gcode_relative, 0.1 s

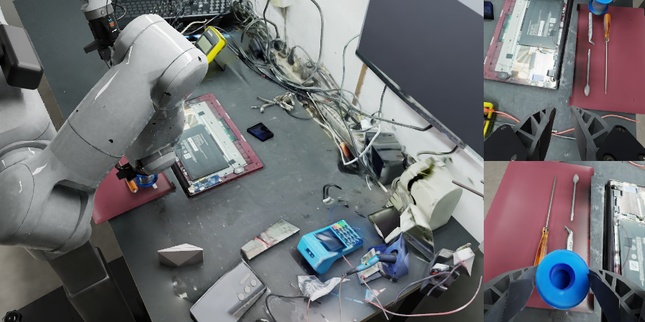R 219 87 76, 0 52 -85, 99 10 6, 59. L 285 384 161, 5 -40 -92, -99 -11 -1, 18. Camera 84 -673 1001, 31 55 -77, 87 -49 0

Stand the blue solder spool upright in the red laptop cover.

T1 G91 G1 X-42.4 Y6.6 Z-2.2 A0.9 B2.1 C4.8 S18.2
T2 G91 G1 X0.0 Y0.0 Z0.0 A0.0 B0.0 C0.0 S18.6
